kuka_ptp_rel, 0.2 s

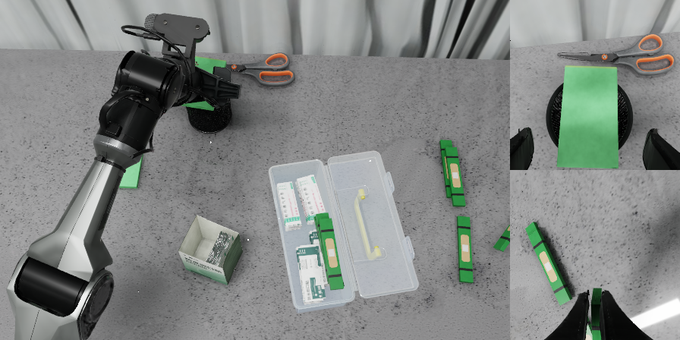R joints -35 89 -74 30 63 -11, 353 -401 106, 50 18 -85, -44 -79 -42, 6. L joints -21 116 -124 7 65 -15, 513 137 163, 66 -10 -75, -15 -99 0, 75. Camera 3 5 859, 45 4 -89, 4 -100 -2

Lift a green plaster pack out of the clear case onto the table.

R: PTP_REL {A1 0.36, A2 5.76, A3 -4.50, A4 0.51, A5 0.78, A6 2.13}
R: GRIP(0.0)
L: GRIP(74.5)
